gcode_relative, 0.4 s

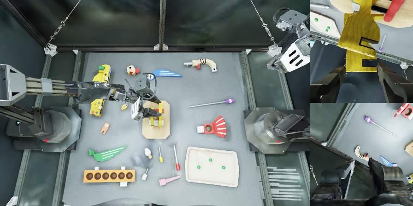R 162 -347 318, 26 17 -95, -60 80 -2, 26. L 65 19 135, -14 -88 -46, 96 0 -29, 49. Camera -146 29 828, 32 1 -95, 1 -100 0

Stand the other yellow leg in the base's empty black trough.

T1 G91 G1 X0.0 Y0.0 Z0.0 A0.0 B0.0 C0.0 S26.3
T2 G91 G1 X0.7 Y0.3 Z-7.3 A0.0 B0.0 C0.0 S7.7
